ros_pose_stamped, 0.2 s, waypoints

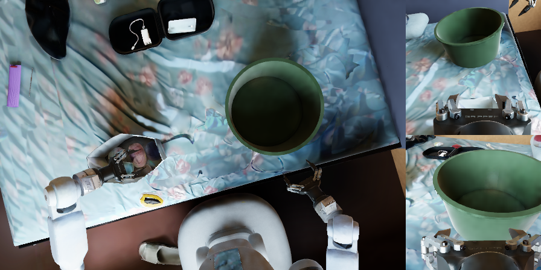R 290 -335 204, 76 21 -61, 26 -97 0, 103. L 475 216 329, 13 -72 -68, -98 -1 -18, 66. Camera 445 -63 1488, 5 3 -100, -27 -96 -5
right_pose: {position: {x: 0.2899, y: -0.3347, z: 0.2036}, orientation: {x: -0.890, y: -0.116, z: -0.436, w: 0.059}}
right_gripper: {position: 0.1034}
left_pose: {position: {x: 0.4745, y: 0.2161, z: 0.3287}, orientation: {x: 0.625, y: -0.669, z: 0.337, w: 0.218}}
left_gripper: {position: 0.0661}

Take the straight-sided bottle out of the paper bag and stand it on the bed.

left_pose: {position: {x: 0.4973, y: 0.2125, z: 0.3266}, orientation: {x: 0.610, y: -0.709, z: 0.290, w: 0.203}}
left_gripper: {position: 0.0649}
